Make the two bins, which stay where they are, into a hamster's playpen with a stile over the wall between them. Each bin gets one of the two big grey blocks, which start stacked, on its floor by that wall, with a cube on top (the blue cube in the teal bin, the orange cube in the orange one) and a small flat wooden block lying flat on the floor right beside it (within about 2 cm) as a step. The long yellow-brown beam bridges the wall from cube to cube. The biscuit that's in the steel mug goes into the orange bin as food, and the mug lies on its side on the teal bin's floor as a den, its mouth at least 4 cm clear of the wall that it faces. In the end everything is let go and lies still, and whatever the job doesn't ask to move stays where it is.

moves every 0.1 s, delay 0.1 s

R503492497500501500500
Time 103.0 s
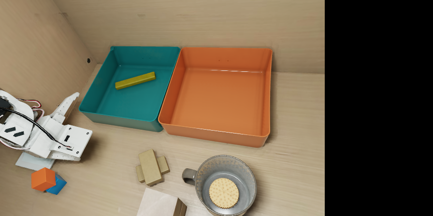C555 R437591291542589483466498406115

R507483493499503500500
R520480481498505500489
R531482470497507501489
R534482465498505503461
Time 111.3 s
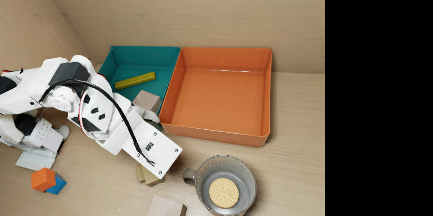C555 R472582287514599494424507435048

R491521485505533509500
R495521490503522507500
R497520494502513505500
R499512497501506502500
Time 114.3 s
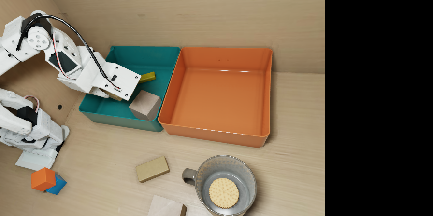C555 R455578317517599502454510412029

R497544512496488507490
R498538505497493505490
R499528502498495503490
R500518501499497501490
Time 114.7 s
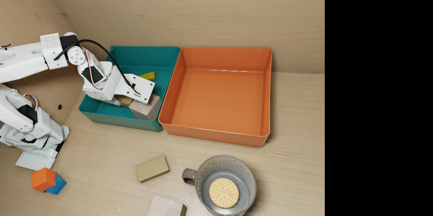C555 R454593321509600500466503406029

R499513501
R499506502
R499502502
R499500502
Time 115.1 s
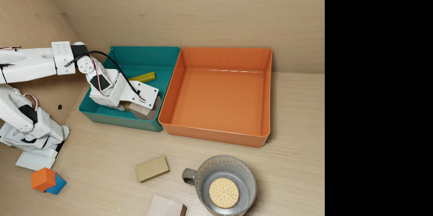C555 R454598321508600500467502406029

hold
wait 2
R500500501500498499514
R500500501500499499513
R500500501500499500511
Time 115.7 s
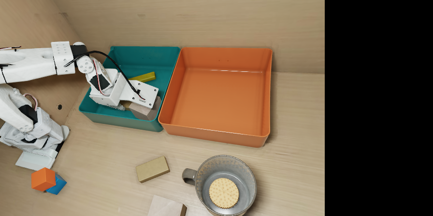C555 R454598322508600500467503405033

hold
hold
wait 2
R499492498500501500500
R498485496
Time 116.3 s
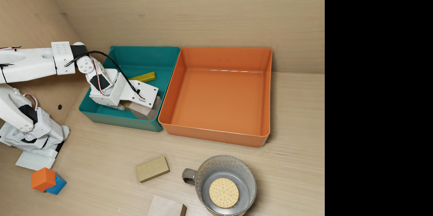C555 R453598321507600499468502405040

R502473493500498499500
R507463491500495498500
R514460481500493495500
R517463472499491495500
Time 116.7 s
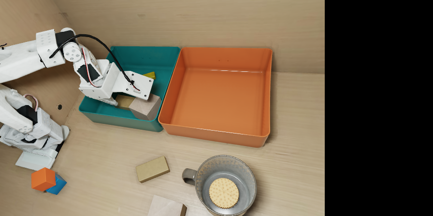C555 R454587318507600499475501403040

R518477462498492494505
R517490456496492494505
R515497451495492494506
R515500450493491495500
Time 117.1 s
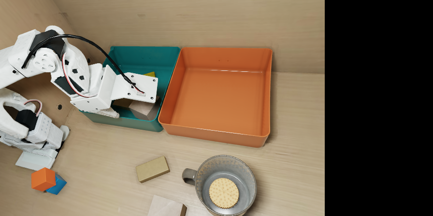C555 R461579300515599496492498400045

R516509453492488495500
R516518457491486495500
R512527466492487497500
R509533474494489499500
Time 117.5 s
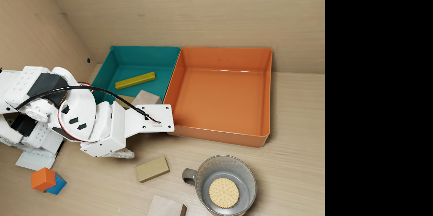C555 R469584283527596489513485402047

R505529486496493500500
R502521493498497500500
R501511497
R499504498
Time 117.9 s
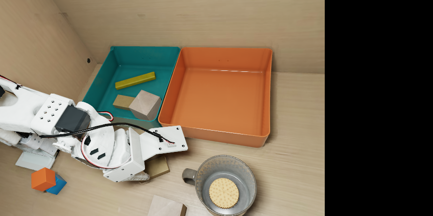C555 R471593280528595488520482404047

R499500498
R500500498
R500500498
R500500498
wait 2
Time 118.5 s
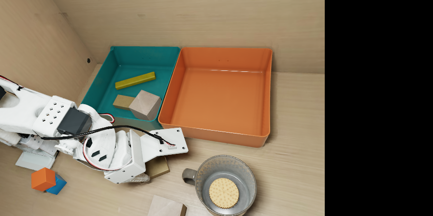C555 R470593279527595488520482404047

hold
R502506502501498504500
R504511504502497508500
R504511503502498507500
R503510503501498504500
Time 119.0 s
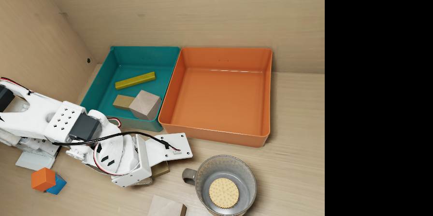C555 R471598279520598490522486403047

R501506503501499502460
R501502503500499501460
R501499502500499500464
R501499501500499500472
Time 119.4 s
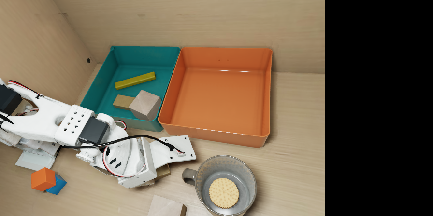C555 R471599280518598491523487403029

R501499502500499500472
R501499502500499500472
hold
hold
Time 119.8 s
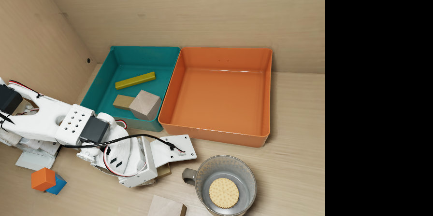C555 R471599280518598491523487404029

hold
hold
R502488501499499498490
R504477502499498497490
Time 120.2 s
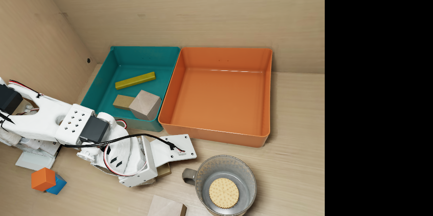C555 R471599280516598492524488404029

R512462508497492493490
R519451513495487489490
R527453520494482486490
R531460523493479484490
